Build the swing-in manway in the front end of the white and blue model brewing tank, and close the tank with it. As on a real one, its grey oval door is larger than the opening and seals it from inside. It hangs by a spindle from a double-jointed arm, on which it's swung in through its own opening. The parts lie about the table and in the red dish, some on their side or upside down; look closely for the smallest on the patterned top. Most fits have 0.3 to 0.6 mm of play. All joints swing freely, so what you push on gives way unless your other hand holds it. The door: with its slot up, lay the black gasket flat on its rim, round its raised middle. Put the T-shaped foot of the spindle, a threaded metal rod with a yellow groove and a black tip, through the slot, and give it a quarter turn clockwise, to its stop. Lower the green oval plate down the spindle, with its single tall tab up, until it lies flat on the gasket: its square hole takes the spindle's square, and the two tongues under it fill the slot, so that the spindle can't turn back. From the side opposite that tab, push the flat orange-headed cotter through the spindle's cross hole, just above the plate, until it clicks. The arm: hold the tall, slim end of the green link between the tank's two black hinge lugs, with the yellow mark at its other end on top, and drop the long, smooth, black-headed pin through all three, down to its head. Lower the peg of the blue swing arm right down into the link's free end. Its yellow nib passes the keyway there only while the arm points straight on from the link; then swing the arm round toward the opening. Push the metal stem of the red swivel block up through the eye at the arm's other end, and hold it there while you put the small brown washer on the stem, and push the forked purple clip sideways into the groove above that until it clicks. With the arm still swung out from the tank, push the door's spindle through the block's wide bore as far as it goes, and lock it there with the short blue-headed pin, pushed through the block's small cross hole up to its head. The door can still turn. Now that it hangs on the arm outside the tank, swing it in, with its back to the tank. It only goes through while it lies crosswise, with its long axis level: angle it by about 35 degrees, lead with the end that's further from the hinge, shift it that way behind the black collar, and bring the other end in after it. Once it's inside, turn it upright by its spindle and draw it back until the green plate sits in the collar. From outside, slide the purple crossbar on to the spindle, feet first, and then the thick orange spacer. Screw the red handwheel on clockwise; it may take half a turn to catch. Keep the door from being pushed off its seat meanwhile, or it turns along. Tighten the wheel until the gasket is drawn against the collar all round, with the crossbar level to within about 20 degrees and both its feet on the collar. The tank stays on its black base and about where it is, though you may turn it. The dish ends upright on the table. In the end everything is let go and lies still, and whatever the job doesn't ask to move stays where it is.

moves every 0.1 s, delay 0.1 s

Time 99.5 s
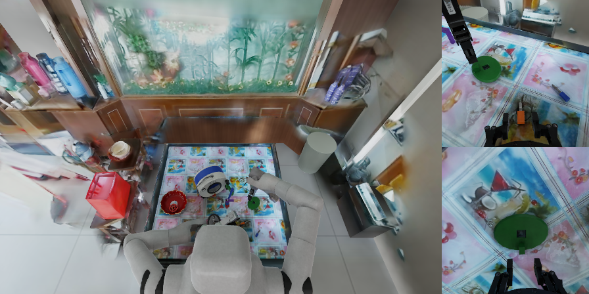C551 R549795389501600499442500419031e586692332 L529796349577550540546501411034e403747307

R500498502 L500504498
L500502498
L500502498
L500502498
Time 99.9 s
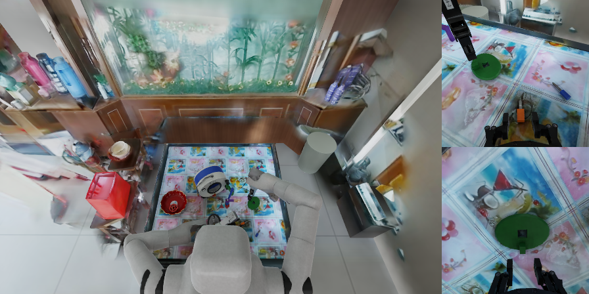C551 R549795390502600500443501418031e584690333 L529798349577550540546501411034e403748307

L500502498
L500501498
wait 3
R500510500499500500491 L504508502500500499493
R500518500499500500491 L507514503500500499493
R501522498499500500494 L507517503499500500495
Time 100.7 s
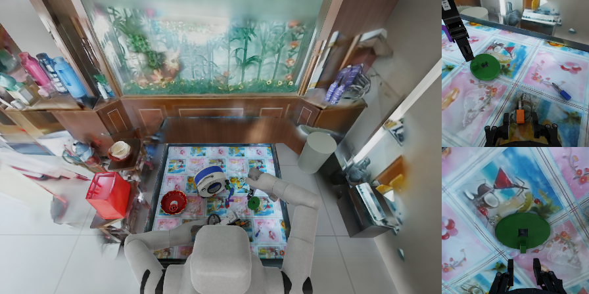C551 R549797390502600500443501418026e584691333 L530799349577549540546501411031e403748307

R501515498 L505510502
R501512499 L504507502
R501511500 L504507502
R501511499 L503508501500501500500
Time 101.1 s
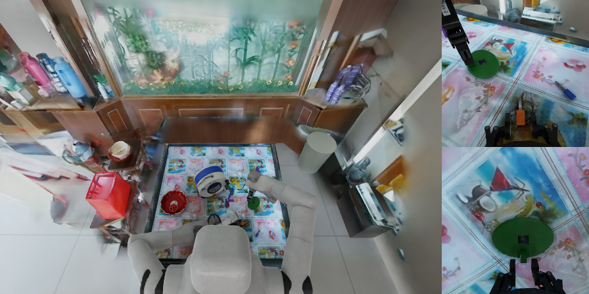C551 R549802390502600499443501418023e582695334 L532804350577550540546500411028e406750307

R501510499 L503507501
R501509499 L503506502
R501508499 L503504501
R501508499500500500493 L503504501500500500492
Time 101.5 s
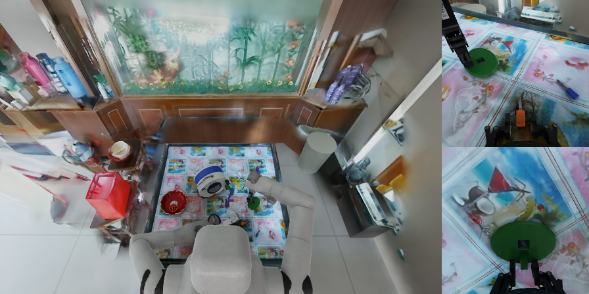C551 R549805390502600499443501418023e582697334 L533806351577550539545500411028e408751308

R501508499500500500493 L504503502500500500492
R501506499499500500492 L503502501500501500492
R500503500 L502501500500501500495
hold
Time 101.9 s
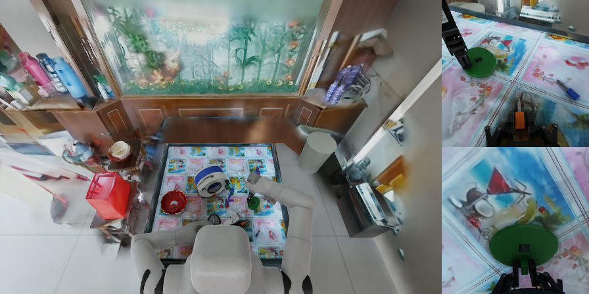C551 R549807390502600499443501418015e581698335 L534807351578550538544500410019e409752308

hold
R501502499
R501502498
R500501499500500500487 L500499501500500500483
R500500499500500500487 L500499501500500500483
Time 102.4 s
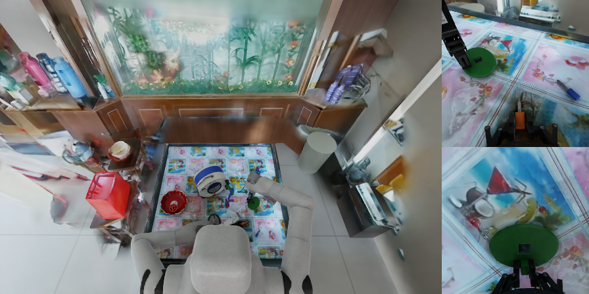C551 R549807390502600499443500418012e581698335 L534807351578550538544500410015e409752308

R501500500500500500491 L500500500500500500489
R501500500500500500491 L500500500500500500489
R500500500500500500491 L500500500500500500489
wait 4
R501488500
R500475500
R497459499501507500491
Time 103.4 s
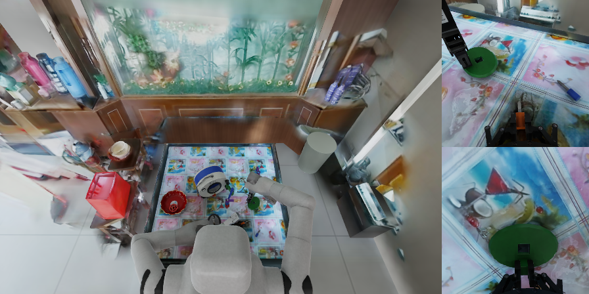C551 R549805389503600498444500417010e582696334 L534807351578550538544500410012e409751308

R492451497501513500491
R488450497502514501491
R489452496502515501491e503468493
R489453494501515501491e492455493
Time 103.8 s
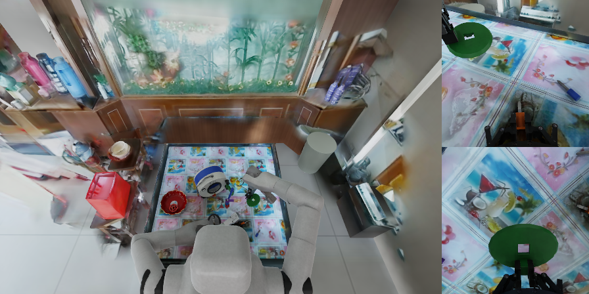C551 R545788386502600498429500429010e586688332 L534807351578550538544500410012e409751308

R493450499502515498491
R490453499503516498491
R490460496502516498491
R490467495502517498491
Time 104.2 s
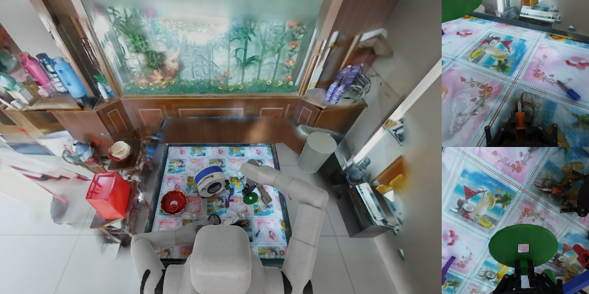C551 R540771383501600497414499449010e581672329 L534807351578550538544500410012e409751308

R488472495503519498491
R487477492503521497491e481473488
R485480490502522497491e486479489
R482484487501523499491 L500487500
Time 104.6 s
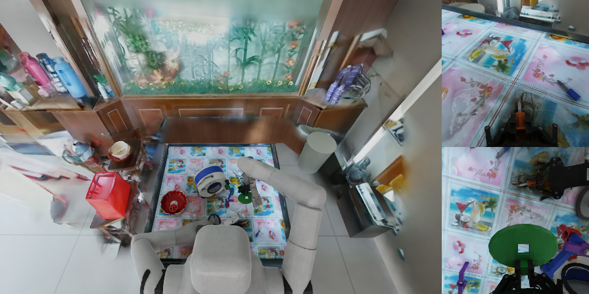C551 R534761379501600498402501478010e573659324 L534807351578550538544500410012e409751308

R482485487501524499491 L500475500
R482487487501525498491e497491494 L495476484502500496490
R482489487501525498491e506499498 L489487465503500492490
R477494482499525501491 L469499456501502492490
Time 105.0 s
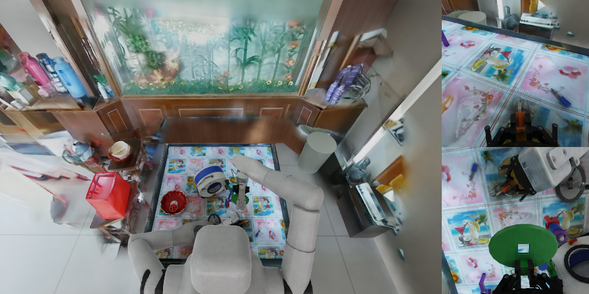C551 R526756374502600498401503516010e568654321 L533799348580546540544501410012e404749306

R479498481499525500491 L453501459500504493490e455482457
R479499481500524499491e503504503 L439499480501504493490e454471458
R478500481500524499491e507508506 L434496495501504493490
R476504479498525502491 L431495509503504495490
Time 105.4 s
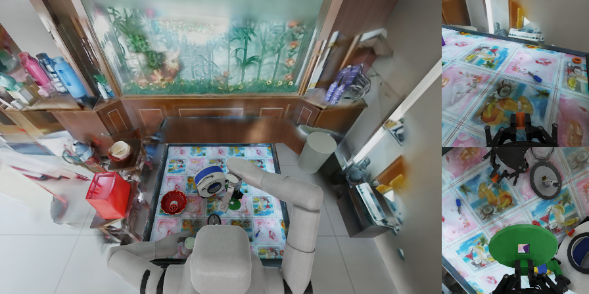C551 R517755367502600498415503552010e567653321 L515797335588534534537496407012e389742292

R478505480498525501491 L431496513504505497490
R478505481500525500491 L434497518505507501490
R478503483500525499491e496508506 L437498520504508504490
R481507486501523499491e499513510 L444499522503508507490
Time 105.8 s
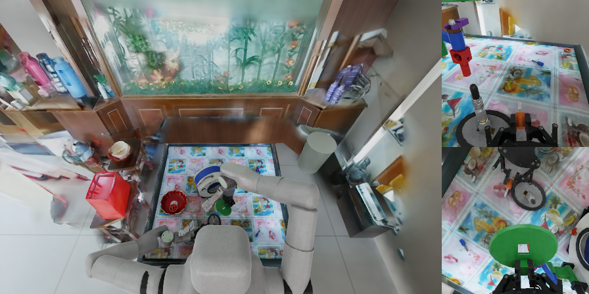C551 R507757360500600496441503581010e566655322 L489795339593529524526498403013e379728285

R482514487500522500491 L450501523501508510490e495489495
R487522490500520499491 L459501523500507510490e498495499
R488526493500518499491 L463501522499506510490
R490528493500515499491e498528517 L471502517498506509490
